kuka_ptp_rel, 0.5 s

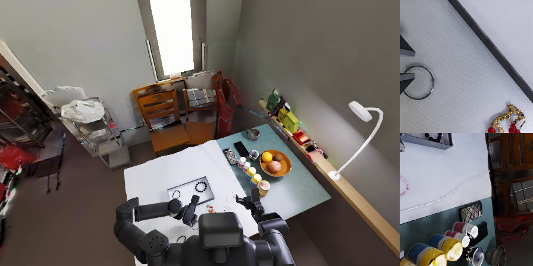R joints 21 -9 -8 -160 -20 79 -2, 359 -211 204, 81 15 -57, 17 -99 -3, 107. L joints -60 54 -97 -125 132 32 73, 232 134 48, 0 0 -100, -34 -94 0, 21. Camera -74 52 1316, 64 1 -77, -2 -100 -2

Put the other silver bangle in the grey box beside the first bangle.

L: PTP_REL {A1 1.49, A2 -1.33, A3 -1.05, A4 2.75, A5 -3.02, A6 -0.23, A7 -2.32}
L: GRIP(22.4)
